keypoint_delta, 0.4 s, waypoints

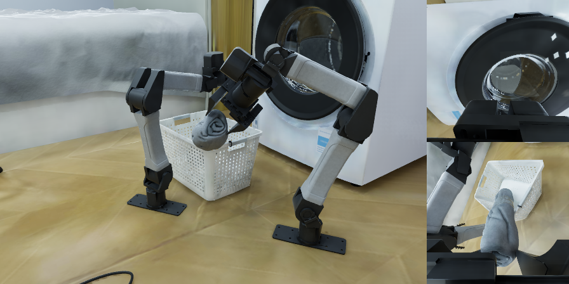R 13 306 908, -40 65 65, 72 66 -21, 74. L 178 249 1271, 89 -3 45, 0 -100 -6, 0. Camera 629, 0 37 93, 100 1 0

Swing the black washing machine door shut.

R499511499511513500512498502
